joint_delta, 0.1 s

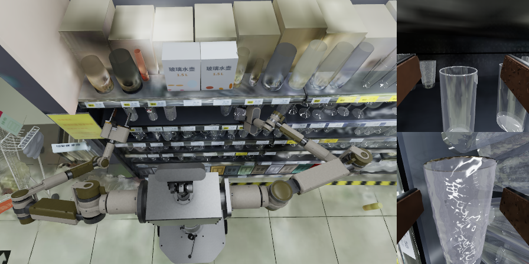R joints -6 18 -116 59 46 -32, 549 -354 59, 69 21 -70, 73 -12 68, 83. L joints 43 12 -115 85 54 -151, 528 363 162, 92 -30 25, -31 -95 -1, 84. Camera -161 -48 1230, 46 -2 -89, -4 -100 0

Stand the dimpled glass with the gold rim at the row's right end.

R505515507500522505501 L499501501496497501500
